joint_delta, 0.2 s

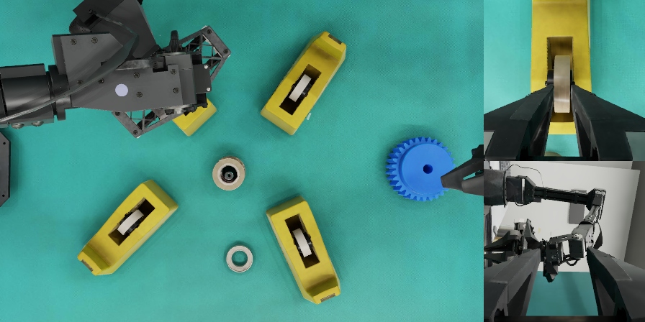R joints -39 -48 86 -59 -66 -53, -12 -226 233, -23 96 12, -8 -14 99, 36. L joints 11 13 10 13 76 -125, 116 113 108, 18 19 -96, 68 -73 -2, 11. Camera -1 13 722, 2 0 -100, 1 -100 0

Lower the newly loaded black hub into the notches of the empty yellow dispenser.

R500500500500500500501 L499505513504492500489
